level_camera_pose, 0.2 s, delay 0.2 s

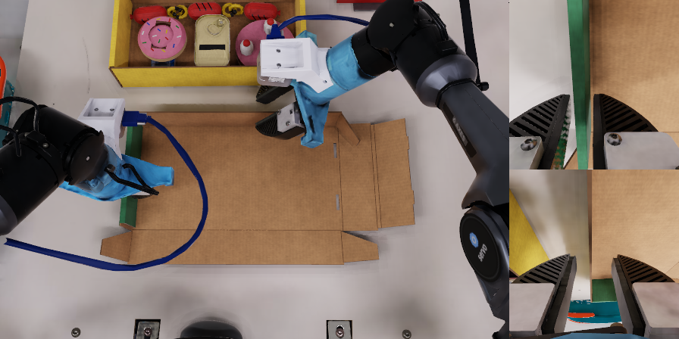R 13 620 265, -61 79 -5, 1 -5 -100, 35. L -194 645 148, -1 100 5, 100 1 0, 19. Camera 834, -1 96 27, 100 1 0
R503655316439579495501495400035 L452661287499600505600501500019

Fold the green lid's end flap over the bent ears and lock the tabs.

R503664317438579498500497400035 L452660287500600507600500500020
